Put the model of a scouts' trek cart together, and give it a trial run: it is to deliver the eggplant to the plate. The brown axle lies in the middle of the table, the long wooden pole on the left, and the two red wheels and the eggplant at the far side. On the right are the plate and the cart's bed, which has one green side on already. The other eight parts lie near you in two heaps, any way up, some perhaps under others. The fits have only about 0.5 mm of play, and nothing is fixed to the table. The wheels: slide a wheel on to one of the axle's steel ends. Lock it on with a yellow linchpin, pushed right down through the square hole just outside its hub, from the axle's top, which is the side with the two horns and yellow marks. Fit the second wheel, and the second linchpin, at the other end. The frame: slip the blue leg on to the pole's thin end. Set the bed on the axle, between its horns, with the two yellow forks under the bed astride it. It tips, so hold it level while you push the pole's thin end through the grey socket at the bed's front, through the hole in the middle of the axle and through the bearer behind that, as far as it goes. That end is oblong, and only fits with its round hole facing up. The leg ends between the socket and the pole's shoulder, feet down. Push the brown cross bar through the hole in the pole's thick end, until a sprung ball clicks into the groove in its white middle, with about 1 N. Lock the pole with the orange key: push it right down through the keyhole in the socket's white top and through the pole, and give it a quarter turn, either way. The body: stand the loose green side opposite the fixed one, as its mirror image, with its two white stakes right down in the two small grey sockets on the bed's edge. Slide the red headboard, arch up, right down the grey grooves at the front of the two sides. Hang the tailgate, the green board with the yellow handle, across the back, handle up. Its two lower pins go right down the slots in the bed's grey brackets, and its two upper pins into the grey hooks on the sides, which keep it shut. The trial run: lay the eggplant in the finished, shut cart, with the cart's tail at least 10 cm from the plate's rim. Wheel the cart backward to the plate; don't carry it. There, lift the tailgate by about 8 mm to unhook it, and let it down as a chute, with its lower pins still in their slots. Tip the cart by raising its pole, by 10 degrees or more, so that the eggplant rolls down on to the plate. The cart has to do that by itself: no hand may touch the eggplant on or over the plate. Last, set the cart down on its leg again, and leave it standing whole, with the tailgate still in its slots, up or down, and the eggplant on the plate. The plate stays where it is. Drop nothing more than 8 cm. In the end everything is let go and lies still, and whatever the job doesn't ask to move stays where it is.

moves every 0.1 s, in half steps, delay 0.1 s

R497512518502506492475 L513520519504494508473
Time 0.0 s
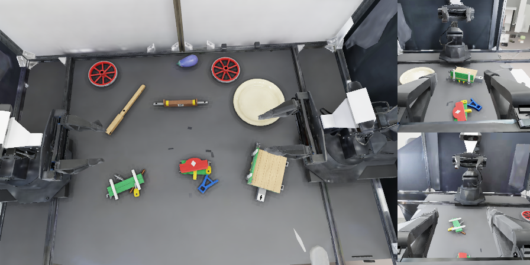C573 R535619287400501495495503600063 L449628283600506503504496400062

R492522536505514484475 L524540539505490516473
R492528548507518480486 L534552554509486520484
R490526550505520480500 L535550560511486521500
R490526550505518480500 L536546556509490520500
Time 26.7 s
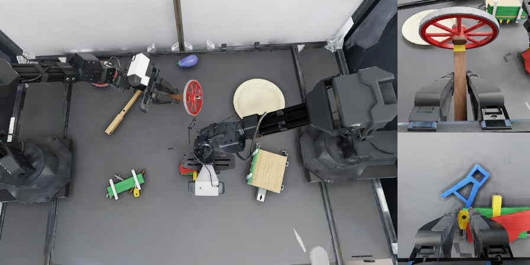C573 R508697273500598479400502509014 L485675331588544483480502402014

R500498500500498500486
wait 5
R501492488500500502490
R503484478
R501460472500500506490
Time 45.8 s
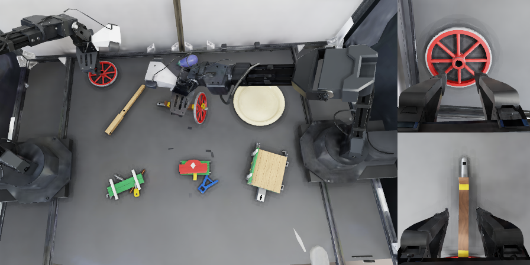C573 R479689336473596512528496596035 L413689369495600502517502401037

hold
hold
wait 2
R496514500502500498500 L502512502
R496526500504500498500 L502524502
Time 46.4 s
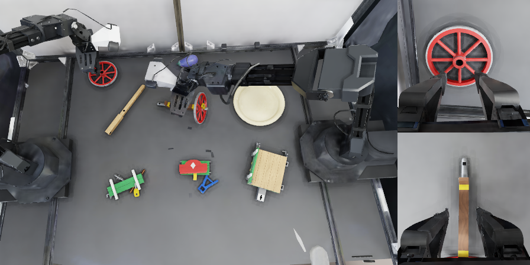C573 R479688336472595512528496596035 L413690369494600501517502401037

R494528500504500498500 L502524502
R496536498504500496500 L500524498
R496536494 L500522496498502500500
R494534494 L500524494
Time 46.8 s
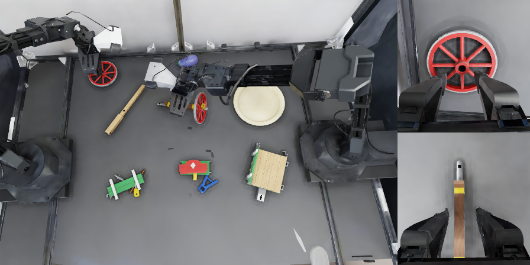C573 R478691338472595515529493596035 L413693370495600502517503401037

R495530488 L498518494
R494528490 L498516496
R495528488 L498518494
R494530490 L498520494
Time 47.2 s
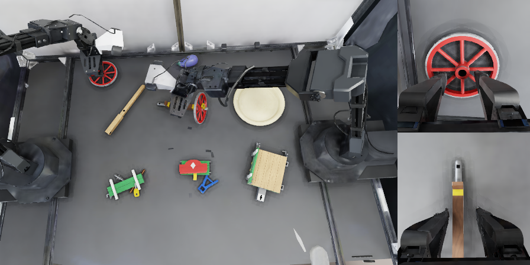C573 R478694338473595515529493596035 L413696370495600502516503401037

R494524490 L498516494
R495518488 L498510494
R497516488 L498506494
R497514488 L498504494
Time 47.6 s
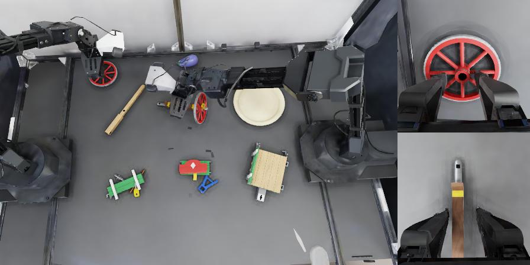C573 R478696338473595515529493596035 L413697370495600502516503401037

R496510490 L498504494
R496504494 L498504494
R498504498 L498502496
hold
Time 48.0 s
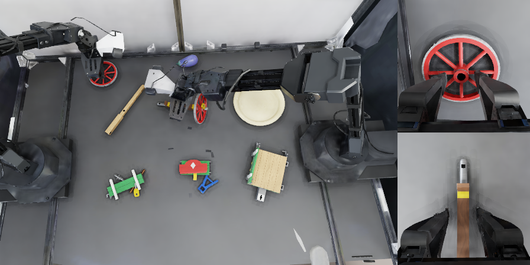C573 R477697337474595515528493596035 L413698369495600501516502401037

hold
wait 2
R500498500502500500464 L500500500500500500463
R500500500502500500464 L500500498500500500463
R500500500500500500478 L500500500500500500477
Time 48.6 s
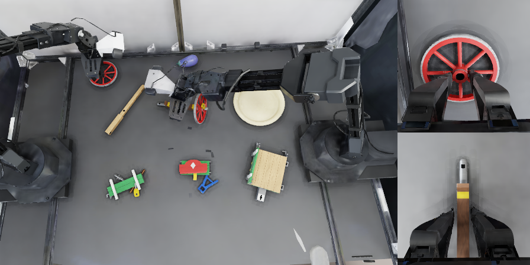C573 R477697337474595515528493596018 L413698369495600501516502401021

R500500500500500500487 L500498502500500500481
R500500500500502500487 L500500500500500500481
R502500502500500500487 L500500500500500500481
hold
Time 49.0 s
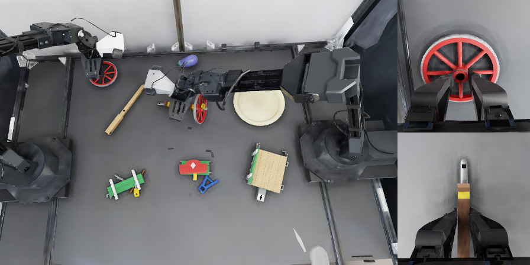C573 R477697337474595515528493596014 L413698369495600501516502401019

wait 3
R506468496502500502490 L506464504502500498490
R510436494502500506490 L512428509506500494490
R517426485505500518490 L532416491505504482490
R519432475509498530490 L545428472503508472490
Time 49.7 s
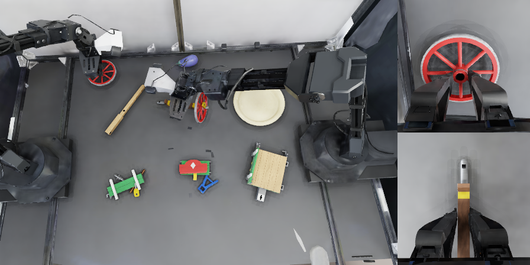C573 R478692337471594516529493596014 L413693368497600501516501401019

R517456475507498526490 L541452470501508474490
R517462475507498530490 L548462462501508472490
R521464471506500536490 L556460456501510468490
R517470477505500528490 L548464466501508474490
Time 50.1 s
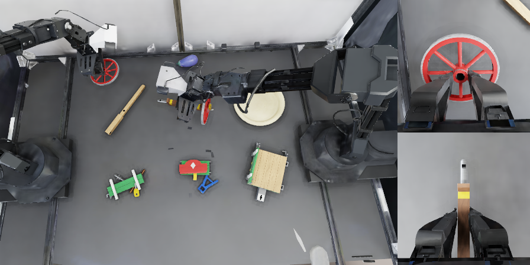C573 R482683332453586520529494596014 L421685362515599500511499401019

R517470475505500530490 L552464462501508472490
R521466473506498534490 L558462455499510466490
R519474479505498528490 L550466464501508472490
R517472475505496530490 L552466462501508472490
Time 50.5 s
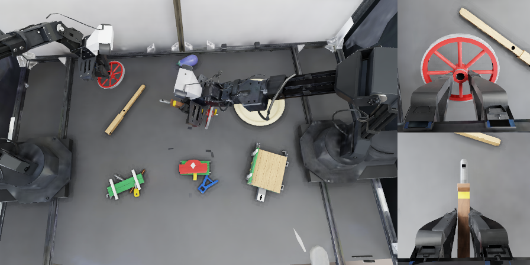C573 R485677328437574522529496596014 L428680356532595499506497400019

R523472473505498532490 L558462455501510468490
R517474477503498526490 L550468462501508474490
R515476475501498528490 L552466460499508472490
R515476475502496534490 L558462455499510466490
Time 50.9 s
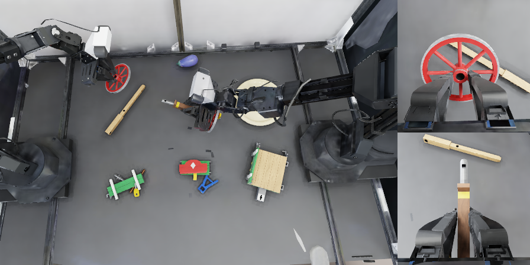C573 R487672325426563523528498596014 L435676351544590498501497400019

R513482481501496528490 L548468462499508472490
R511494486499498514490 L552466458499510472490
R506500492 L558462453497512468490
R506504494 L548468460499510474490
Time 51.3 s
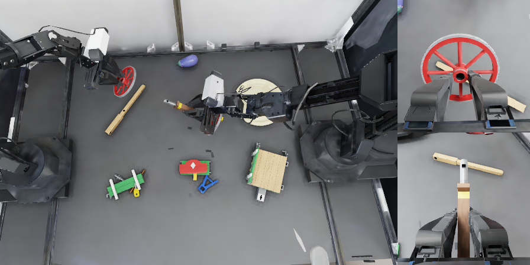C573 R489668322418552523527501596014 L442671345559581495496497400019

R506506496 L550466456497508472490
R506506496 L556462450498510466490
R504506496 L546468460497508472490
R504506496 L548466454497510472490
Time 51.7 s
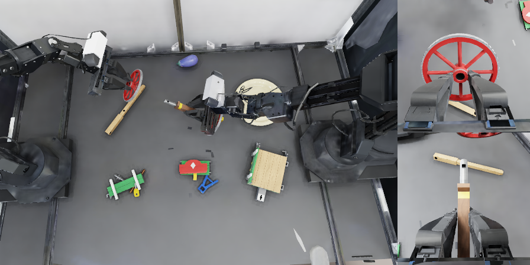C573 R489669322418552522527501596014 L450667339572569492490499401019

R502504498 L552462450497510468490
L546468456497510474490
L546478460495508478490
L544482464497508478490
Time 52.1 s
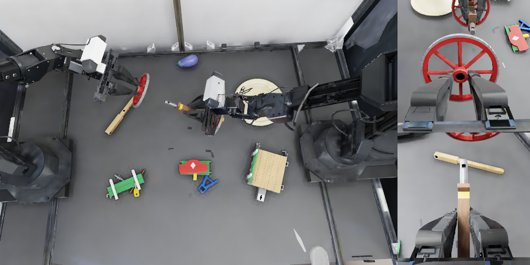C573 R490669322418552522527501596014 L457662333581557488485500401019

L544488464495508480490
L537496468495506486490
L531502477494504492490
L529506483496504496490
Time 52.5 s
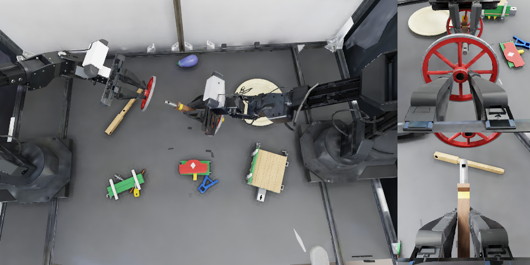C573 R490669322418552522527502596014 L463660329586548485483501402019

L525510487
L525508489
L525506489
L524504493
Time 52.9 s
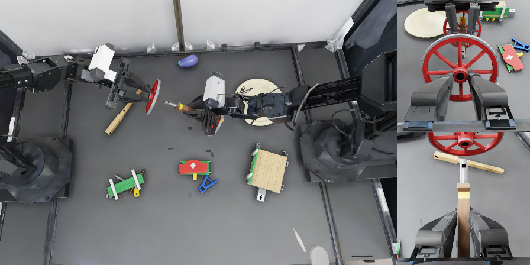C573 R490669322418552522527502596014 L466662327586548484482500402019

L522500493
L518498495
L514496495
L512496497
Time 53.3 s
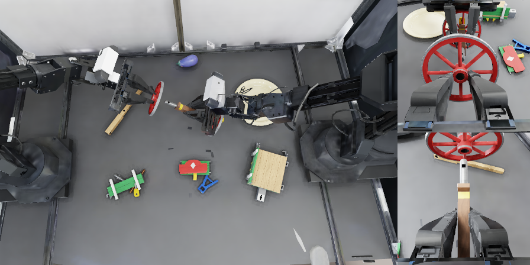C573 R490669322418552522527502596014 L468663327586548484482500402019

L510494498
L510496496
L510496494
L508496494
L504496496
hold
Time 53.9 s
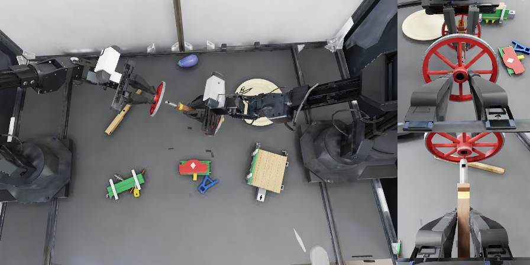C573 R490669322418552522527502596014 L469663326587547484481500402019

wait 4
L506500498
L512504497
L512504497
L508502498
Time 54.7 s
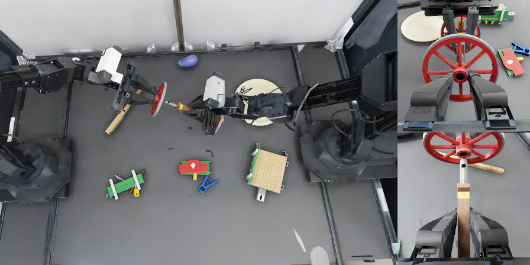C573 R490669322418552522527502596014 L470663326587547483481500402019

L504502500
L506500502
L506504500
L508504500
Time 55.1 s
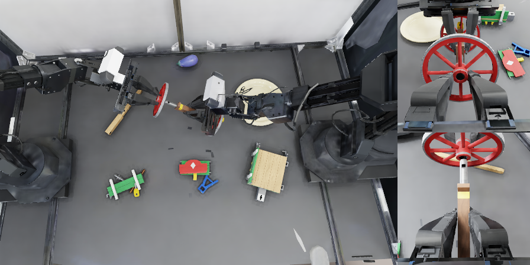C573 R490669322418552522527502596014 L471663325587547483481500402019

L508506498
L512504499
L514506497
L516506497
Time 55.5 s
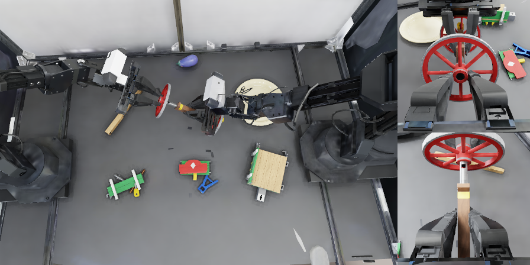C573 R490669322418552522527502596014 L473664325587547483481500402019

L514506499
L514506499
L514506499
L512506499
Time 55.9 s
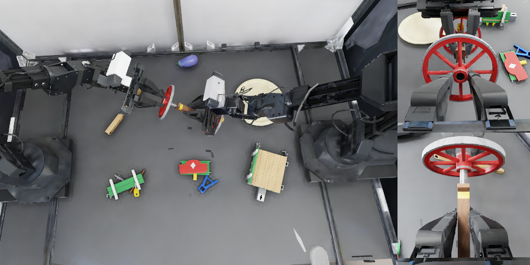C573 R490669322418552522527502596014 L476665324587547483481500402019

L512506499
L514506497500500498490
L514506499
L514506499
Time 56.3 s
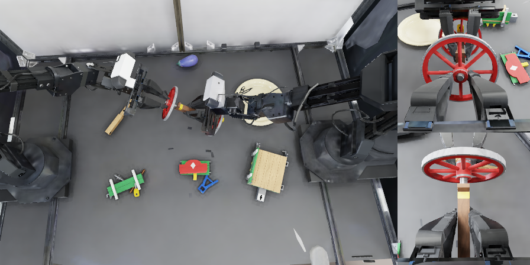C573 R490669322418552522527502596014 L478666324587546483481500402019

L514506497
L512506499
L508502498
L504500500
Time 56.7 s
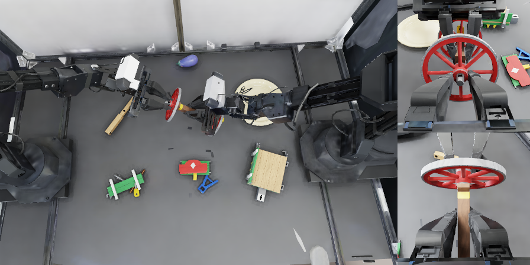C573 R490669322418553522527502596014 L480667324587546483481500402019

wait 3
L500500500
L500500500
hold
hold
L500500500500500500516
L500500500500500500516
L500500500500500500513
hold
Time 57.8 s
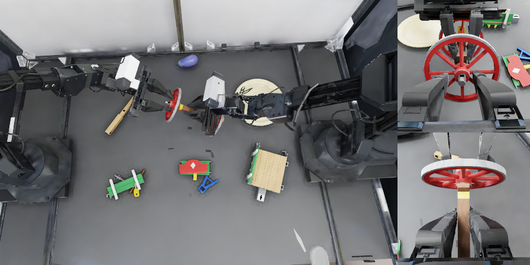C573 R490669322418552522527502596014 L480667324587546483481500402032

hold
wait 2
L472490501
L444476502502502502500
L432470505504500502500
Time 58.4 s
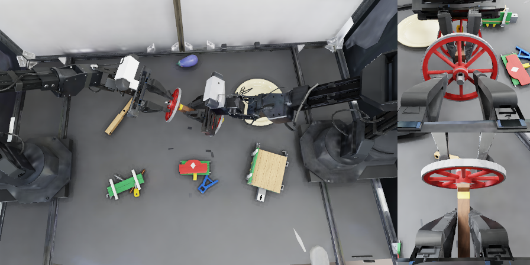C573 R490669321418552522527502596014 L478667323587547482479501402033

L442476491514506511500
L457488466521512521500
L468498451527518525500
L474504443529520527500
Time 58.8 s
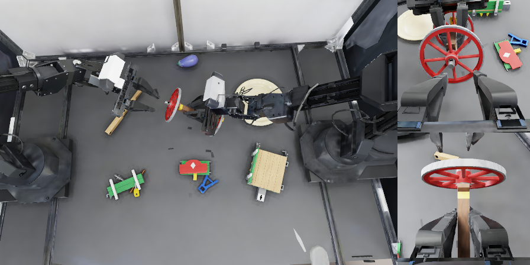C573 R490669321418552522527502596014 L470663321582554483475507404033

L480504449529520525500
L484502453531520523500
L484504455531520523500
L484506453531520525500
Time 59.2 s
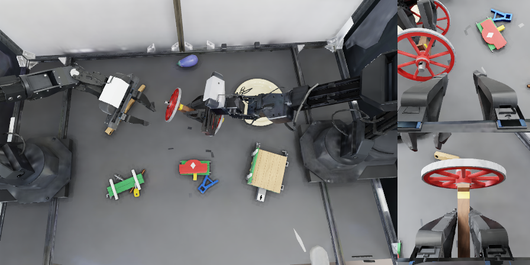C573 R490669321418552522527502596014 L467664311570570483460518410033

L484510455531520525500
L484510455533520523500
L486510455533520523500
L486512457533520523500
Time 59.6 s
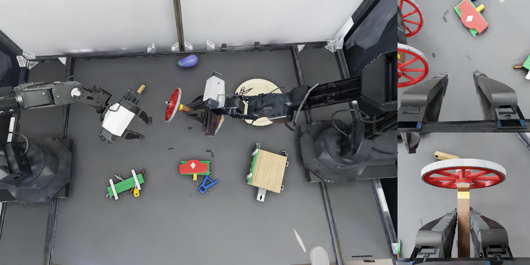C573 R490669321418552522527502596014 L464666302555583488445525420033

L486518457531520523500
L486524457531520525500
L486524455531520525500
L486522455531520525500
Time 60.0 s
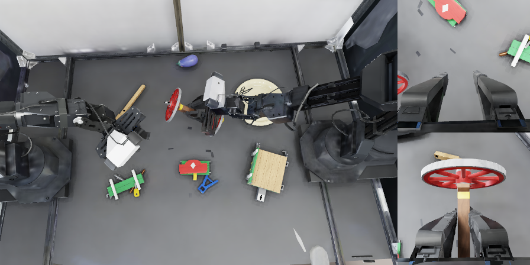C573 R490669321418552522527502596014 L461669293540592498432528432033

L486520455531522525500
L488522457531520525500
L488522457531520525500
L488522455531520523500
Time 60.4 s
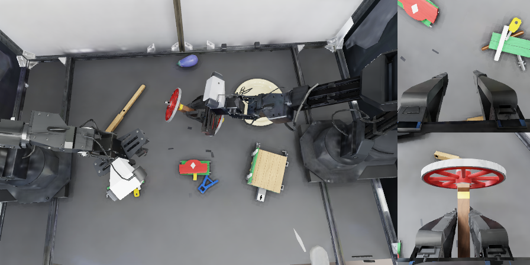C573 R490669321418552522527502596014 L459673284525596510419526447033

L488524455531520523500
L488524455531520523500
L490526456531520523500
L490526456531520523500
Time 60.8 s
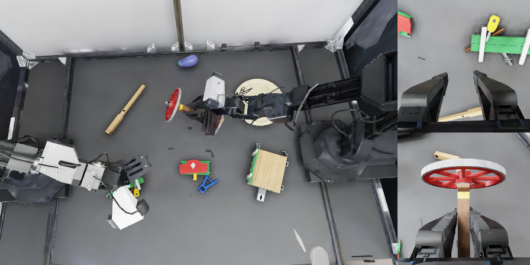C573 R490669321418552522527502596014 L456677274510596527409520465033

L490528454531520523500
L492530454531520523500
L492530458527518521500
L494528466523514517500
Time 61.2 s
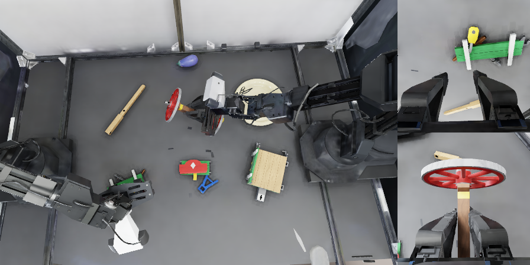C573 R490669321418552522527502596014 L454683265500590543402510480033

L495524472519510513500
L499512484514506507500
L500514494510504504500
L500516502506502502500
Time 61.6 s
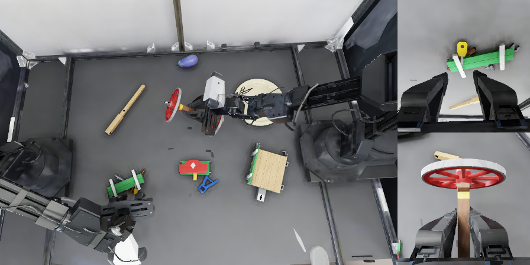C573 R490669321418552522527502596014 L453686261497587550401504486033

L500518504506500502500
L500516502506500500500
L500514502506502500500
L500514502
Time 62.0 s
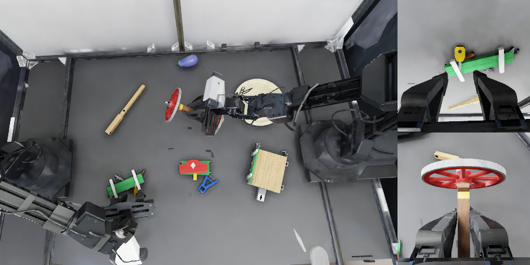C573 R490669321418552522527502596014 L452689261495585553401502487033

L500514502504502500500
L500510504
L500506504
L502502504
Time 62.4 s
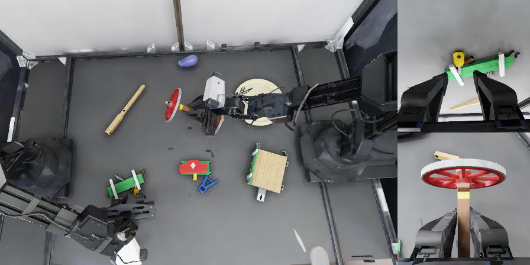C573 R490669321418552522527502596014 L452691260494584554401501489033

L504500504
L504500504
L502498504
hold
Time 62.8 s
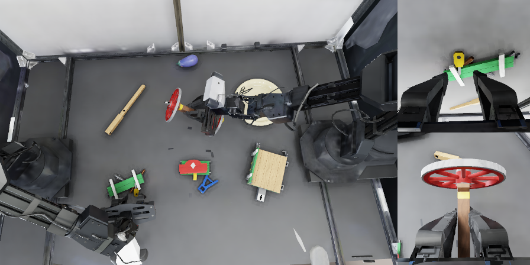C573 R490669321418552522527502596014 L452692260494584554401501489033

hold
hold
hold
L500506502
L498510506
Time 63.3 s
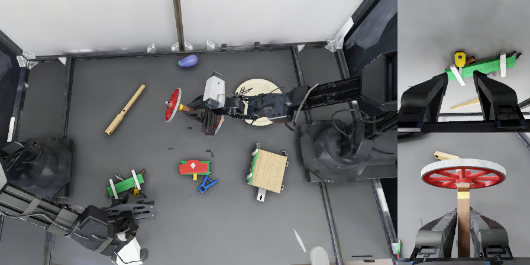C573 R490669321418552522527502596014 L453692260495584554401502488033

L498512504
L498516506
L498518508
L498516508
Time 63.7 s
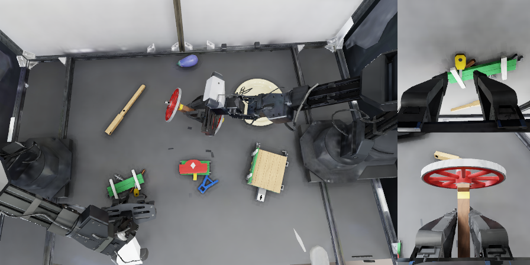C573 R490669321418552522527502596014 L453693261496584554401502489033

L498516510
L498518510
L497518512
L497518512
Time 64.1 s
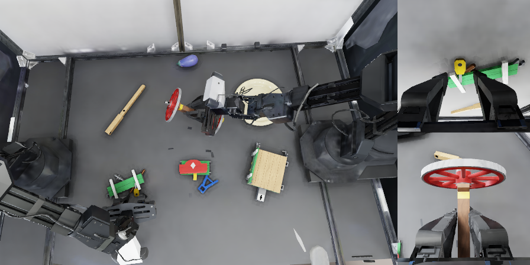C573 R490669321418552522527502596014 L452696261496584554401502489033

L498520510
L498518510
L497518512
L497518512
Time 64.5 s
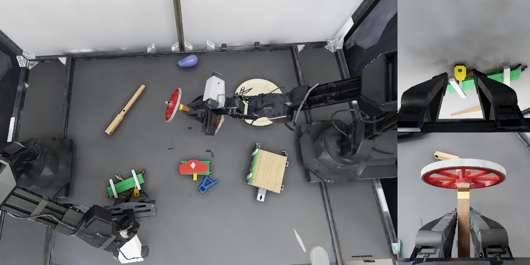C573 R490669321418552522527502596014 L452698262496584554401502489033

L497516512
L498512510
L498508508
L498504508
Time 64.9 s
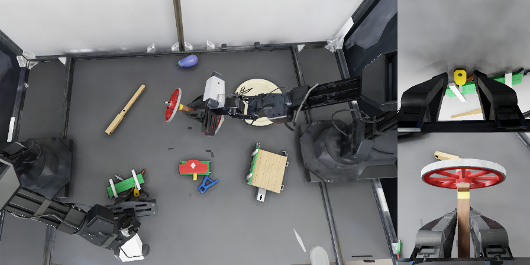C573 R490669321418552522527502596014 L452700262496584554401502489033

L498504508
L498504508
L498504506
L498502504
L500502504
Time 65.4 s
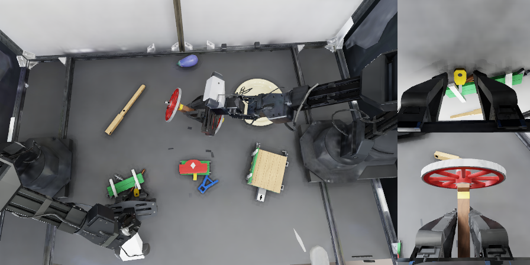C573 R490669321418552522527502596014 L452700263496584554401502489033

L500500500
hold
hold
L502498496
L502498496
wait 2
L502500496498500498466
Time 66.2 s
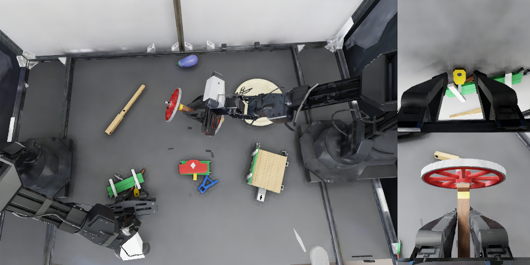C573 R490669322418552522527502596014 L452700263495583555401502489033

L502498498498502498466
L502498498500502498480
L502498498500502498485
L502498500500502500485
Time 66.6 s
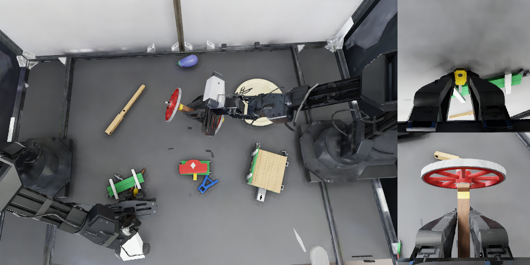C573 R490669322418552522527502596014 L452700263495584555401502488015

L500498500500500500485
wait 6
L509476484498500496490
L517456469494502492490
L517432483490498490490
L510422502488494489490
